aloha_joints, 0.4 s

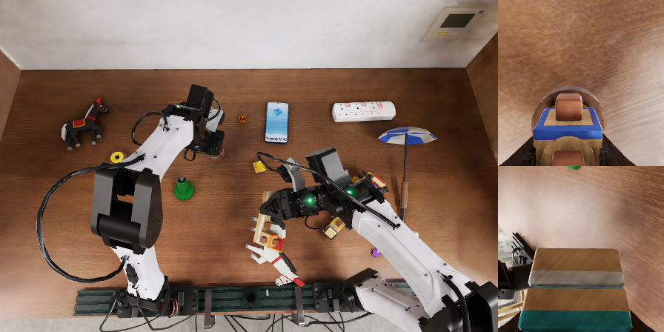R joints 23 71 46 -39 -45 22, 200 -31 155, 0 77 -64, 22 -62 -75, 31. L joints -16 114 85 -47 7 -1, 409 116 73, 19 -19 -96, -28 -95 13, 31. Camera 14 29 860, 39 -2 -92, -2 -100 1
[-0.275, 1.991, 1.489, -0.821, 0.129, -0.011, 0.33, 0.409, 1.235, 0.806, -0.686, -0.779, 0.382, 0.33]

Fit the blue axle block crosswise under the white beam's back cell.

[-0.270, 1.857, 1.341, -0.739, 0.292, 0.347, 0.00, 0.409, 1.235, 0.806, -0.686, -0.779, 0.382, 0.00]
